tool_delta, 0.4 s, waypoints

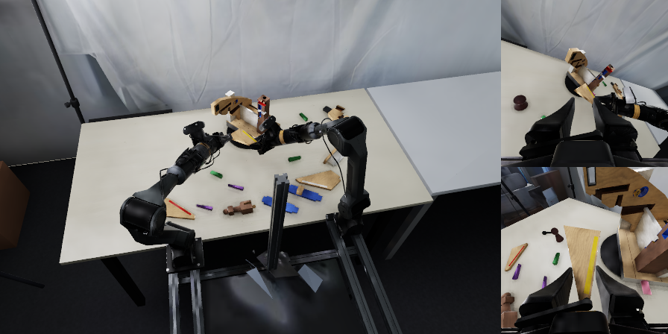R 22 1021 946, -77 56 31, 45 13 88, 38. L -117 895 857, 28 44 86, 87 -49 -3, 29. Camera 1146, 0 78 63, 100 0 0

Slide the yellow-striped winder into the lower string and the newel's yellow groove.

R567488498500515516485 L510514524491505477499
